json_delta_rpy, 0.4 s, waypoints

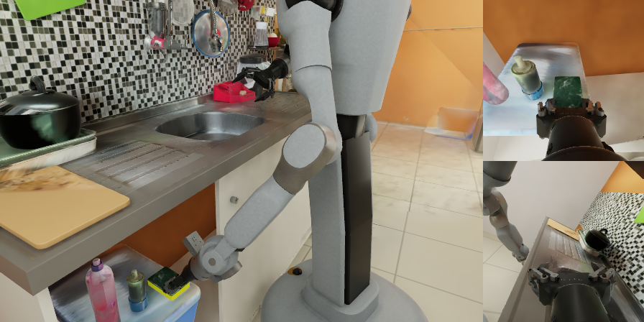R 248 189 141, -1 94 -33, 85 19 50, 101. L 204 530 -409, 69 14 -71, 20 -98 0, 67. Camera -511 885 304, 69 -62 -37, -67 -74 0

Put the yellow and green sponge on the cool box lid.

{"right": {"position": {"x": 0.1, "y": -0.1, "z": -0.1}}, "left": {"position": {"x": 3.4, "y": 0.3, "z": -10.4}, "rotation": {"roll": -0.1, "pitch": 0.0, "yaw": 0.6}, "grip": 0.25}}
